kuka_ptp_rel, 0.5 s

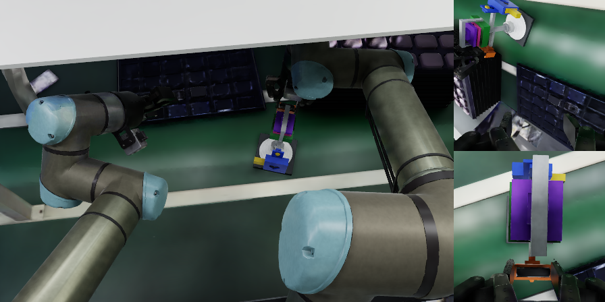R joints 81 -72 93 -109 -89 10, 597 -217 173, -4 3 -100, 32 95 1, 47. L joints 67 -93 121 -162 -106 -43, 552 98 295, 50 -50 -71, -8 79 -61, 65. Camera 72 2 1024, 43 -5 -90, -11 -99 0

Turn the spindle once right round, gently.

R: PTP_REL {A1 -0.16, A2 -1.64, A3 -5.31, A4 7.12, A5 -0.04, A6 -0.15}
R: GRIP(55.7)
L: GRIP(64.5)
